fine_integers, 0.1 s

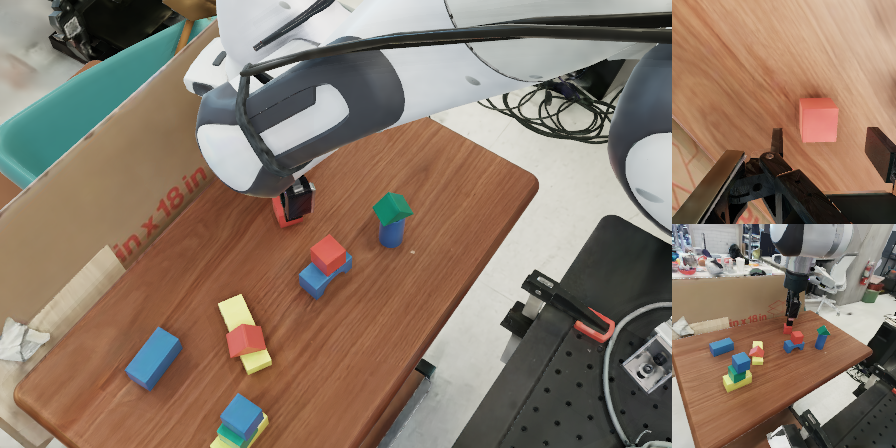R 656 -29 56, 0 1 -100, -85 52 0, 63. Camera 291 331 836, 32 -40 -86, -78 -62 0
65563,-2850,5613,-15315,27389,84,6341

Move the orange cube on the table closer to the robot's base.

65571,-2950,4774,-15333,27379,76,6285
